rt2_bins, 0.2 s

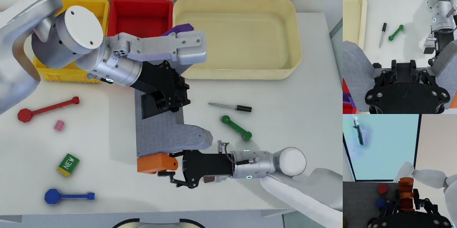R 311 -4 196, -6 99 10, -100 -6 -7, 24. L 431 -31 281, 5 -66 -75, -100 -9 1, 24. Camera 162 5 857, 37 -3 -93, 2 -100 3

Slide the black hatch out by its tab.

0 128 128 128 128 128 128 255 128 119 135 129 127 127 255
